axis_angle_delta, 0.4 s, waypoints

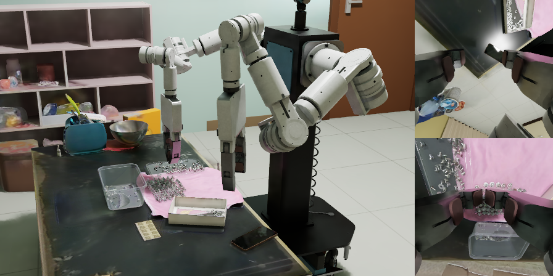R 479 -154 89, 0 1 -100, 0 100 1, 15. L 445 430 261, -7 -3 -100, -65 -75 7, 102. Camera 986 1676 887, -32 -88 -34, -94 34 0

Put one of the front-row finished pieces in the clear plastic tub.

right position: 13.9 2.9 3.0; rotation: 0.40 -0.91 -0.01 12.6; gripper: 1.4
left position: -0.2 -0.2 -0.2; rotation: -0.27 0.81 -0.51 0.2
